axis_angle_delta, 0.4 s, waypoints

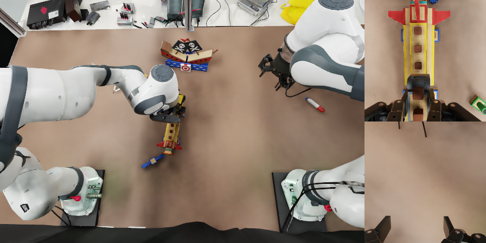R 399 -327 290, 0 0 -100, -74 -67 0, 81. L 316 88 131, -2 1 -100, 15 99 1, 32. Camera 10 0 946, 31 4 -95, 1 -100 -4

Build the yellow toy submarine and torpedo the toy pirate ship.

right position: 0.0 0.0 0.0; rotation: -0.15 0.47 0.87 0.1; gripper: 8.1
left position: 0.7 -0.5 -1.3; rotation: -0.81 -0.58 0.07 0.9; gripper: 0.0
